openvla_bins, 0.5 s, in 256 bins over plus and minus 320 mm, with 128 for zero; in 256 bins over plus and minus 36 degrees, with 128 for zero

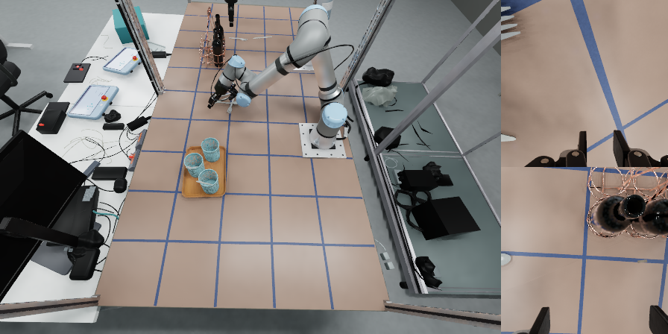R -116 -869 1282, -7 45 89, -5 -89 45, 88. L -238 -369 1278, -56 54 62, -31 56 -77, 27. Camera 1026, 4 -49 -87

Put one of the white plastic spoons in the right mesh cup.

128 128 128 128 128 128 255 145 113 137 172 85 109 78
